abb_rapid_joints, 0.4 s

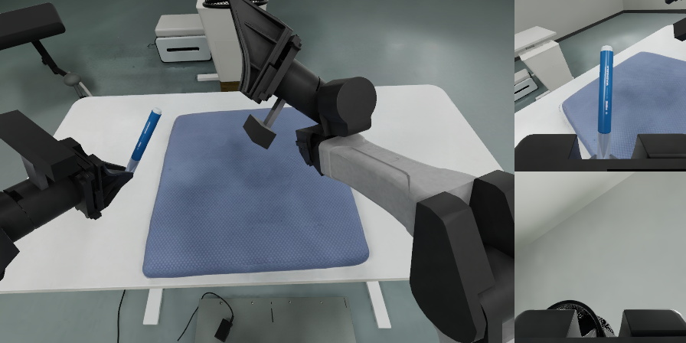R joints 22 129 101 82 -46 -99, 481 46 353, 10 82 56, -84 -22 49, 7. L joints 16 68 52 -8 41 31, 368 255 136, 84 -45 -31, -53 -82 -23, 12. Camera 114 15 487, 60 3 -80, 1 -100 -2
T_ROB_R: MoveAbsJ [22.2,129.4,101.1,82.4,-46.3,-99.1], vmax, fine, tool0;
T_ROB_R: g_MoveTo 6.9;
T_ROB_L: MoveAbsJ [15.8,68.5,51.8,-8.1,41.0,30.8], vmax, fine, tool0;
T_ROB_L: g_MoveTo 12.3;

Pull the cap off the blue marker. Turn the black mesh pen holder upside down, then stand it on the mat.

T_ROB_R: MoveAbsJ [22.4,149.3,138.5,79.0,-54.7,-115.6], vmax, fine, tool0;
T_ROB_R: g_MoveTo 0.0;
T_ROB_L: MoveAbsJ [16.5,66.4,51.9,-7.9,42.1,30.0], vmax, fine, tool0;
T_ROB_L: g_MoveTo 0.0;
